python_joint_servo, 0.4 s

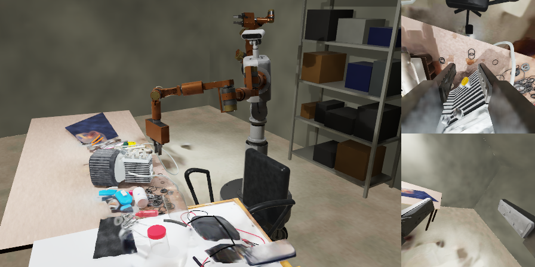R joints 130 18 5 -118 108 126 31, 190 -529 689, 100 3 3, 2 -89 46, 84. L joints 0 5 4 -74 -103 80 140, 565 822 123, 0 0 -100, -64 77 0, 26. Base. Head 56 32. Camera 233 2393 798, 7 -94 -34, -100 -8 0
right.servo_j([2.271, 0.312, 0.092, -2.052, 1.892, 2.194, 0.549])
right.gripper.move(0.084)
left.servo_j([0.000, 0.090, 0.063, -1.287, -1.805, 1.402, 2.436])
left.gripper.move(0.026)
base.move(0.000, 0.000, 0.000)
head.move(0.985, 0.562)

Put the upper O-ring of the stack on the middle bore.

left.servo_j([0.102, 0.101, 0.134, -1.294, -1.854, 1.237, 2.457])
base.move(0.000, 0.000, 0.002)
head.move(0.984, 0.563)
